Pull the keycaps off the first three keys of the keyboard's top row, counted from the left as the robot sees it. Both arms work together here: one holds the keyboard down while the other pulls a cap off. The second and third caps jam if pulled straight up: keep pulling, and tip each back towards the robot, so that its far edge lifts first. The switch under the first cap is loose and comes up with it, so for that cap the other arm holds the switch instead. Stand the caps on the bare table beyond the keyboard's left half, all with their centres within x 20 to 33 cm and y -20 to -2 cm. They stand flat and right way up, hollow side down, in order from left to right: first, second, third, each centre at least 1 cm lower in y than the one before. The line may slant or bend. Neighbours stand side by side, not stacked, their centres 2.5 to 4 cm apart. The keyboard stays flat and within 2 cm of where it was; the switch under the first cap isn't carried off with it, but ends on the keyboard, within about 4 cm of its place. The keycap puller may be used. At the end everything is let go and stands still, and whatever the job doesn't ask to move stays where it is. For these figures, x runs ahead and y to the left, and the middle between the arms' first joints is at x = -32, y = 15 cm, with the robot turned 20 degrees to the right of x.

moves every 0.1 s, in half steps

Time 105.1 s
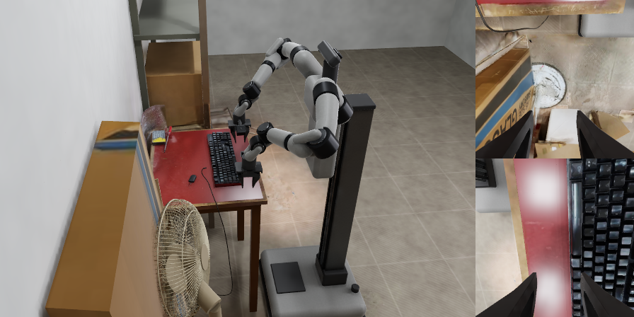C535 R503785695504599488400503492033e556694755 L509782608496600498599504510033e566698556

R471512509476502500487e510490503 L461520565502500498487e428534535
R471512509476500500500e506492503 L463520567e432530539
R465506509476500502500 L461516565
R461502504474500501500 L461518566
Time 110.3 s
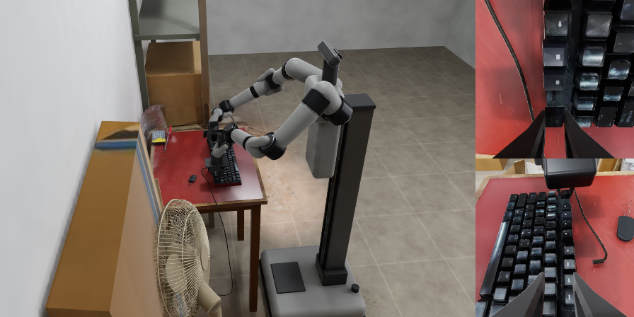C535 R475799698511551414401501488025e546729747 L477809655495600500599505514017e532728600

L500504496498500502485
L500504498498500500485
L502502498498500500485
L502488496
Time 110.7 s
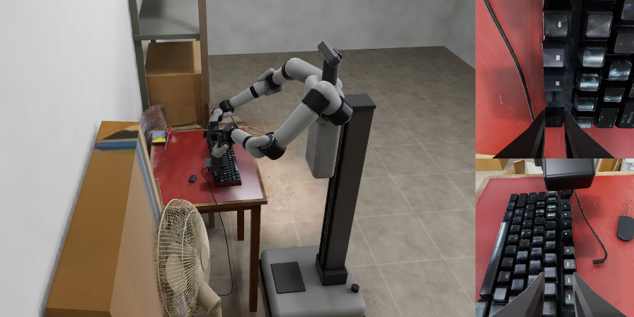C535 R475799698511551414401501488025e546729747 L477809655494600499599506513017e532728600

L502474496
L502472498510500501490
L500474500520500500490
R502502484496500500500 L498480496530500501490
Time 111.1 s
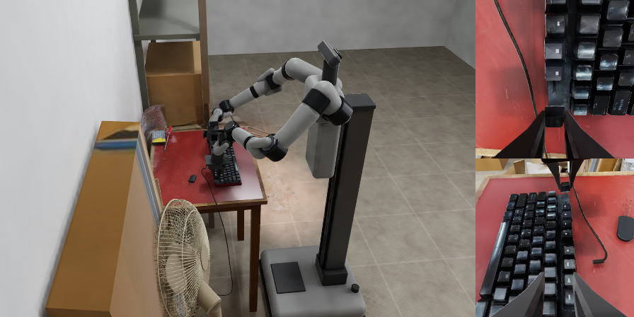C535 R475798698511550414401501488025e546729747 L477805655493599508599506513017e534728594

R503502466 L503488494536500502490
R504504438492498499500 L507492495536498502490
R508508422490500497500 L507494493534498501490
R507510432490500497500 L504492496528500501490
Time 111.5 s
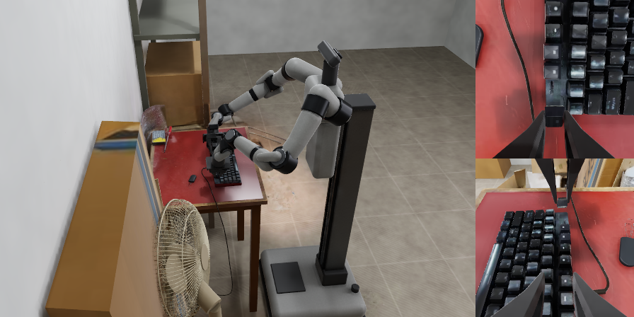C535 R475798687512545412401500487025e545731745 L478803655492595531599504513017e542733583

R508510437492500499500 L500490496526500501490
R507512432492502497500 L500486500530500501490
R511512435492500497500 L500488500526500501490
R510512439492500497500 L502492496526498501490
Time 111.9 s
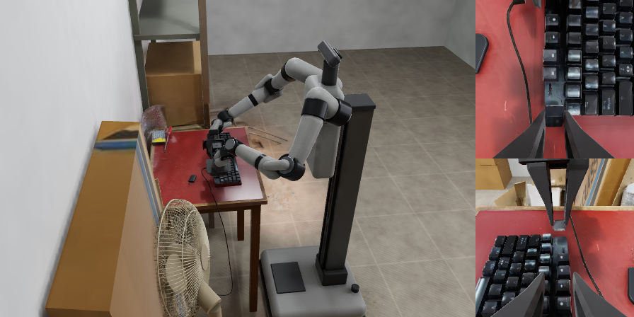C535 R476798675512540409401500487025e545735743 L478802655492587548599502513017e548737577

R507512448 L502488502528500503490
R509512453496500498500 L500488498524500502490
R507510467 L500492498516500502490
R505510474498500500500 L498488500516500502490
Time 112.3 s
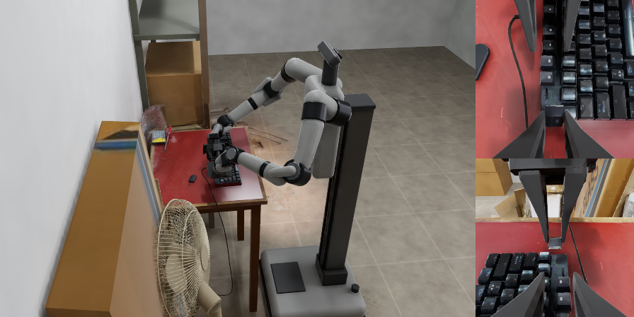C535 R476798667513537408401500487025e544737740 L479801655491579560599501513017e553740574

R504512476 L496484502518500502490
R504510476498502498500 L496488500516498502490
R506512480 L500490500512500501490
R506510482 L500490502512500501490
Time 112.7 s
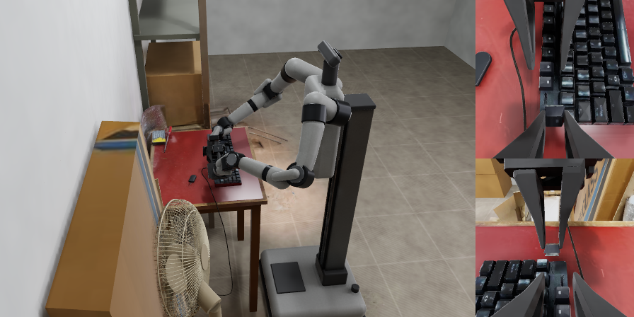C535 R477799664512536407401500487025e543738739 L480801655491573568599500513017e555742573

R506508484 L496488500510500503490
R505508486498500500500 L496488500508500503490
R505510486 L496490500508500501490
R508510485 L494486499510500501490
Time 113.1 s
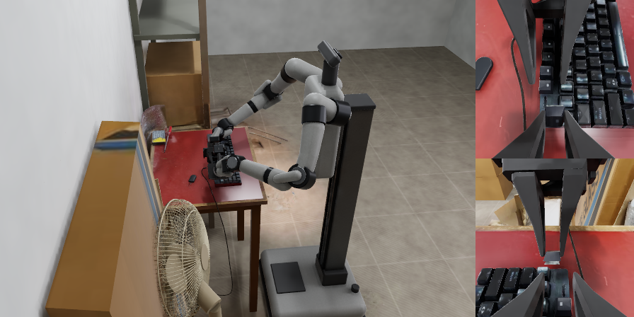C535 R477799662513534407401501487025e543739738 L479800655490569571599501513017e557743572

R503510488 L494490497508500501490
R503510494 L496494498
R503508494 L498494498
R502508496 L496494498
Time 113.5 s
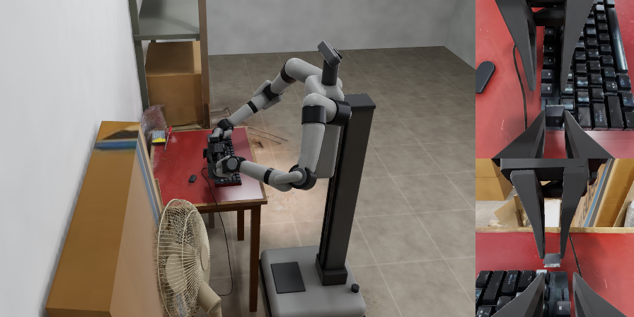C535 R477799661513534407401500487025e543739738 L479799655490568573599501513017e557744572

R504508496 L496492498
R504508498 L498494500
R504508498
R502504498
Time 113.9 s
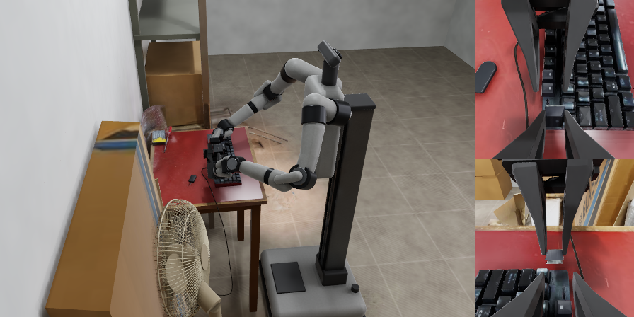C535 R477800661512535407401500487025e543740738 L479799655490567573599501513017e557743572

hold
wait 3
R503502492
R505504486
R506504484
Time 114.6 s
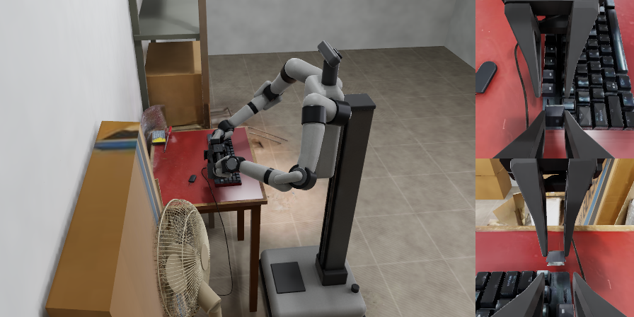C535 R478800659512535407401501487025e543740738 L479799655490567573599501513017e557743572

R503502488
R503502490
R503502490
R505502488
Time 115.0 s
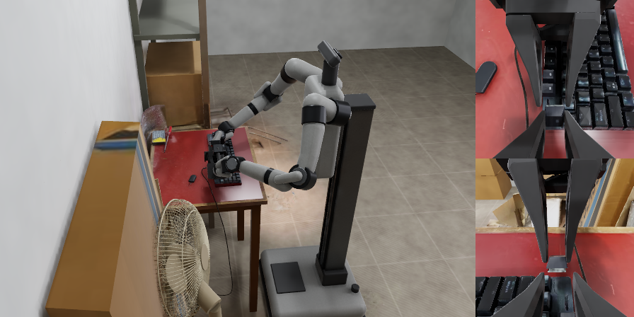C535 R478801657512535407401501487025e543740737 L479799655490567573599501513017e557743572

R503500492
R503500494
R500500496
R500500496
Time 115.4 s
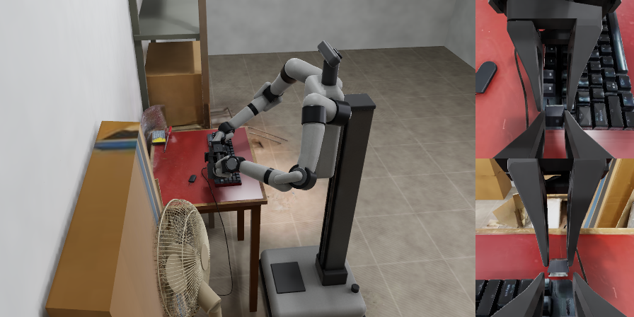C535 R479801656512535407401500487025e543741737 L479799655490567573599501513017e557743572

hold
hold
hold
hold
R500500500500500500475
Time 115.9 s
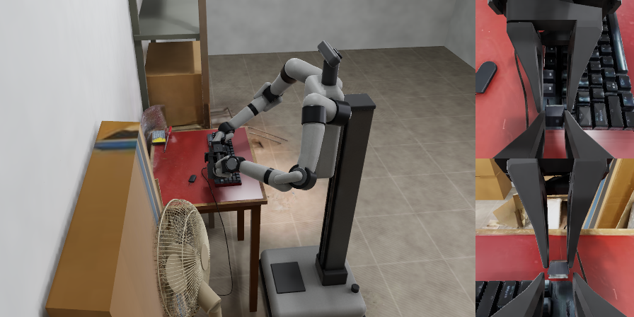C535 R479801656512535407401500487019e543741737 L479798655490567573599501513017e557743572

R502500500500500500475
R500500500498500500487
R500500500500500500487
R502500500500500500487
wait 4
L501496494
L501492490
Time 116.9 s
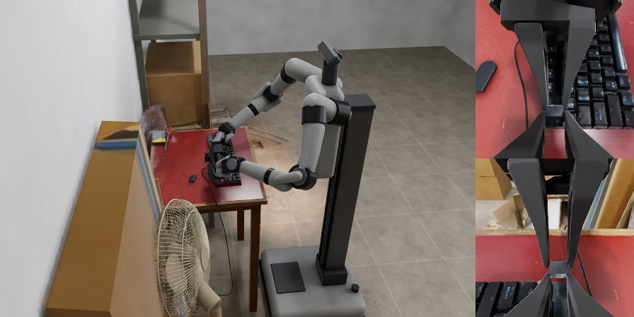C535 R479801656512534407401501487014e543741737 L479798655490567573599500513017e558743572

L501490486
L502486484
R496500504 L502486482
R496502504 L500486482
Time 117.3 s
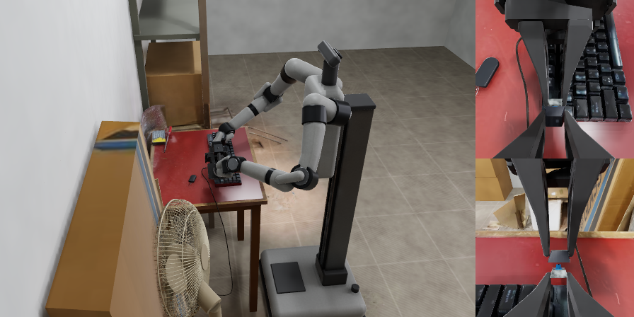C535 R479801655513534407401500487014e543741737 L480797652490567573599500513017e559741569

L503482474
L505476466
R498500502508500501490 L512482445494500501490
R498500502516500502490 L516490437492500501490
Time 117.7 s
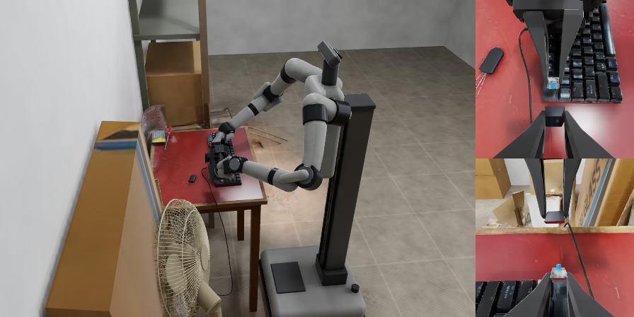C535 R479802656512538408401502488014e543740737 L481793644490569572599500514017e561738565

R498496500516498504490 L515496449494500499490
R496492498518498504490 L510496459496500500490
R498498500520498504490 L512494465496502500490
R498496500520498504490 L511494469
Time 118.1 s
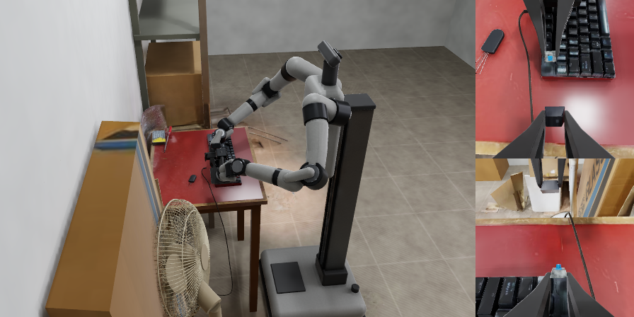C535 R479802656512549414401502488014e542735739 L483792636490571570599501514017e565733560

R496496502516498504490 L509498471496500500490
R498496500510498503490 L506496484
R498498500514500503490 L505496490
R500500500520498504490 L505496488
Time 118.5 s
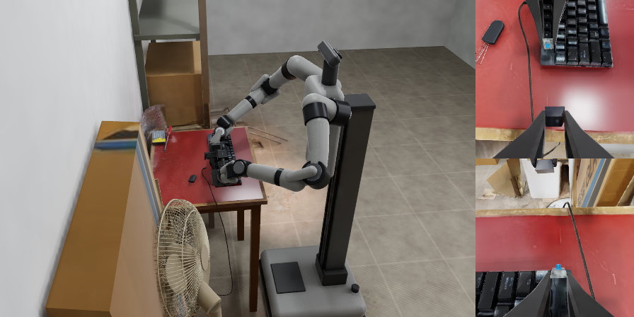C535 R479803656511558420401502488014e540732739 L484792632490572569599501514017e566731558

R496494498520498506490 L505498486
R494492499518500506490 L505500490498500498490
R498496500526498505490 L504500496
R498500500534498505490
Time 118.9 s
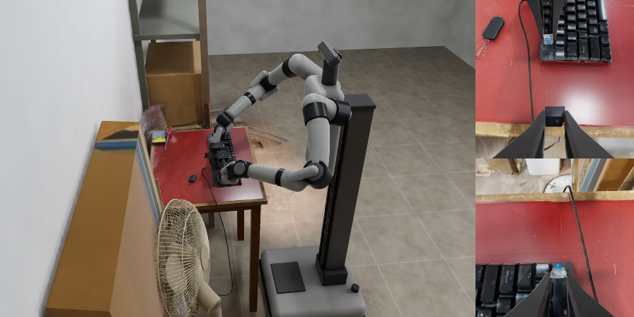C535 R479804657510572431401502488014e538727739 L485792631490572568599501514017e567730558

R492492495535498508490
R491490491537498508490
R493490487537496508490
R493490485535496508490
